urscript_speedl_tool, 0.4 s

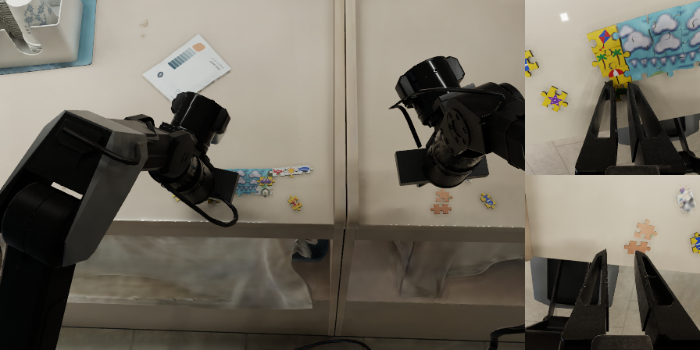R 167 791 375, -1 98 20, 100 0 7, 18. L -148 848 393, 7 98 20, 96 -1 -28, 8. Camera 862, -8 89 44, 100 8 0

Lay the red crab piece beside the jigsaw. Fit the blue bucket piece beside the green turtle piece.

speedl(in_tool([0.000, 0.000, 0.000, 0.00, 0.00, 0.00]), a=5) # right
rq_move(205) # right
speedl(in_tool([-0.024, -0.002, -0.051, 0.01, -0.01, 0.02]), a=5) # left
rq_move(160) # left
